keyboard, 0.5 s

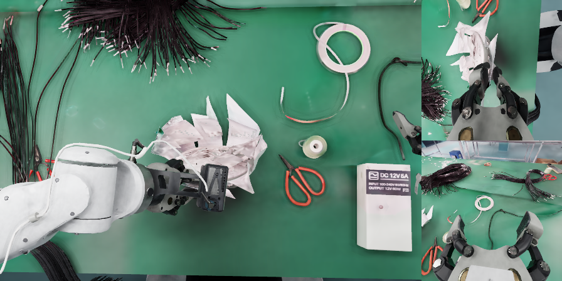R 348 699 156, -24 25 94, 97 0 25, 120. L -69 716 6, 50 87 2, -10 8 -99, 6. Camera 874, -5 99 13, 100 5 0

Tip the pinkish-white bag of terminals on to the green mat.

L> r56 s1 k2 q1 x6
